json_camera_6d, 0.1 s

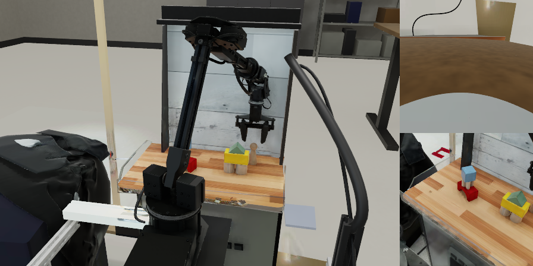R 142 10 918, -1 91 41, 98 9 -20, 41. Camera 451, 1 -92 -39
{"arm": {"position": [0.142, 0.010, 0.918], "rotation": [0.217, -0.397, 0.892, 0.976, 0.093, -0.196], "gripper": 0.041}}

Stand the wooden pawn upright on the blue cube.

{"arm": {"position": [0.144, 0.010, 0.918], "rotation": [0.222, -0.393, 0.892, 0.975, 0.097, -0.200], "gripper": 0.041}}
